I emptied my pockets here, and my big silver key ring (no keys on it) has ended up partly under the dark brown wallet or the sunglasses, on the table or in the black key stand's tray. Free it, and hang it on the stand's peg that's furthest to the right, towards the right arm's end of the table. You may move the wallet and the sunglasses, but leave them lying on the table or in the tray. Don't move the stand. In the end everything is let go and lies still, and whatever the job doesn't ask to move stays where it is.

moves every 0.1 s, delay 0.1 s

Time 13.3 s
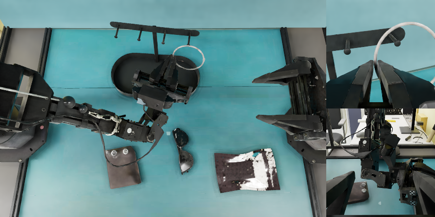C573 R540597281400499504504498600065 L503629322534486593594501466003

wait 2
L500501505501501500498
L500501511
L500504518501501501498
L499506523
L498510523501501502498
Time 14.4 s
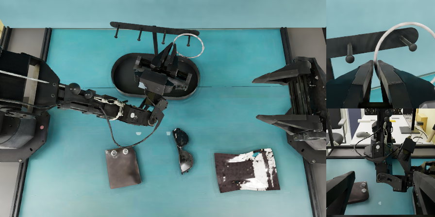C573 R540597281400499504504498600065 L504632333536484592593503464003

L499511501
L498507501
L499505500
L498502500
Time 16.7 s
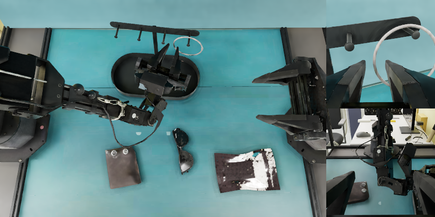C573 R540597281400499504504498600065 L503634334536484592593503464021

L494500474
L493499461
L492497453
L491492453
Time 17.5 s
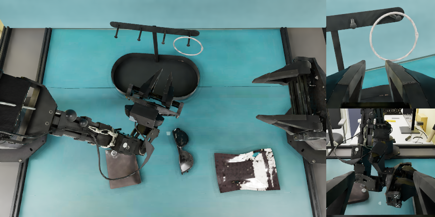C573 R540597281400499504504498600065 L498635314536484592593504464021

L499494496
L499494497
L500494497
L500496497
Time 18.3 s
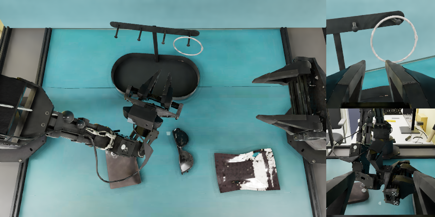C573 R540597281400499504504498600065 L498634314536484592593503464021

hold
hold
hold
hold
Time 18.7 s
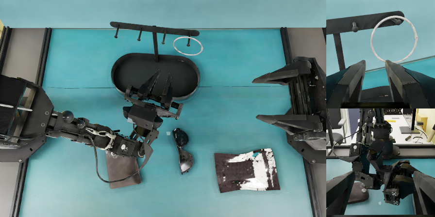C573 R540597281400499504504498600065 L498634314536484592593503464021

hold
hold
hold
hold
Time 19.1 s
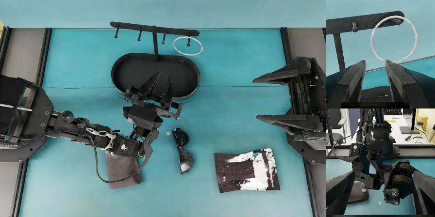C573 R540597281400499504504498600065 L498634314536484592593503464021

hold
hold
hold
hold
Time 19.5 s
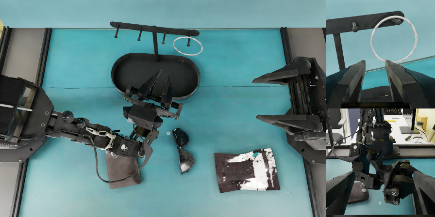C573 R540597281400499504504498600065 L498634314536484592593503464021

done
